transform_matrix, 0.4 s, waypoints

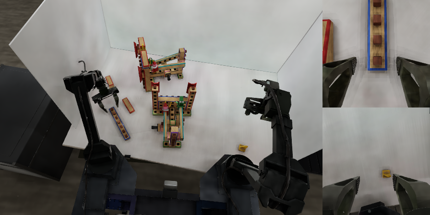R 221 -355 254, 19 -7 -98, -30 -95 1, 55. L 336 349 26, -41 -29 -86, -57 82 -1, 61. Camera -197 31 996, 50 3 -87, 7 -100 1
right matrix: 0.933 -0.302 0.193 0.221 -0.294 -0.953 -0.072 -0.355 0.206 0.010 -0.979 0.254; gripper: 0.055
left matrix: -0.714 -0.567 -0.412 0.336 -0.487 0.824 -0.290 0.349 0.504 -0.006 -0.864 0.026; gripper: 0.061

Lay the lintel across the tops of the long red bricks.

right matrix: 0.927 -0.314 0.206 0.227 -0.305 -0.949 -0.074 -0.357 0.219 0.006 -0.976 0.256
left matrix: -0.714 -0.562 -0.418 0.330 -0.482 0.827 -0.290 0.345 0.509 -0.005 -0.861 0.017
